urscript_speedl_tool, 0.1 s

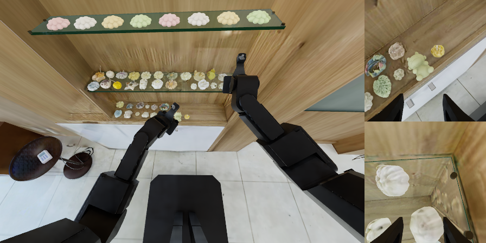R 225 380 401, 17 67 72, 99 -10 -13, 42. L -49 511 298, 32 69 64, 78 20 -60, 41. Base. Camera 716, 0 87 49, 100 0 0

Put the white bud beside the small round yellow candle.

speedl(in_tool([-0.005, 0.001, 0.006, -0.01, -0.02, -0.02]), a=5) # right
rq_move(147) # right
speedl(in_tool([-0.029, -0.016, -0.008, 0.03, -0.04, -0.01]), a=5) # left
rq_move(147) # left
set_base([0.000, 0.000, 0.00])
